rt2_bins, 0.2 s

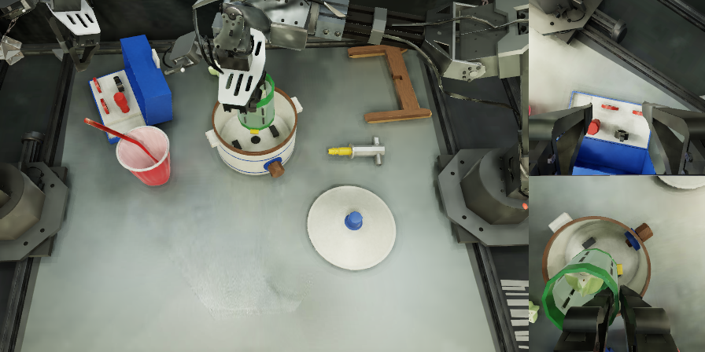R 121 -2 175, 0 -3 -100, -98 21 -1, 4. L 248 333 167, -25 37 -89, 83 56 1, 49. Camera -317 -14 778, 44 -1 -90, -3 -100 0

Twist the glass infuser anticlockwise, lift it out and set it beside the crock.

0 137 125 137 128 128 128 255 128 128 128 128 128 128 20
